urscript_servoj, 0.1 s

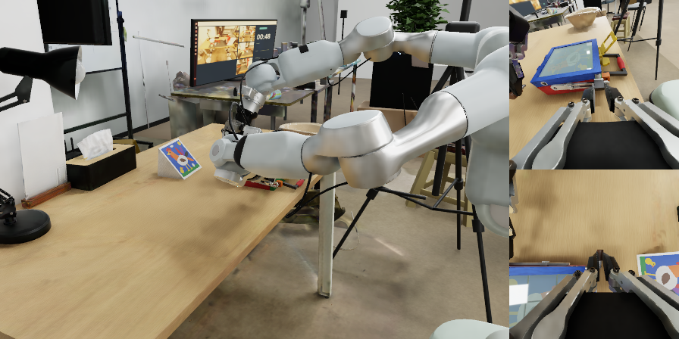R joints 33 85 -98 36 67 -4 -51, 721 50 57, 21 50 -84, 97 2 25, 11. L joints -4 -47 51 -66 -46 -4 59, 568 52 36, 6 -85 -52, -100 -1 -10, 17. Camera 121 1120 484, 40 -86 -33, -91 -42 0
servoj([0.5801, 1.4816, -1.7125, 0.6260, 1.1627, -0.0748, -0.8894]) # right
rq_move(226) # right
servoj([-0.0767, -0.8255, 0.8891, -1.1601, -0.7985, -0.0775, 1.0249]) # left
rq_move(210) # left

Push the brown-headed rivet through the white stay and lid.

servoj([0.5706, 1.4740, -1.6728, 0.6276, 1.1185, -0.0885, -0.8941]) # right
rq_move(255) # right
servoj([-0.0791, -0.8357, 0.8890, -1.1434, -0.7928, -0.0921, 1.0299]) # left
rq_move(244) # left
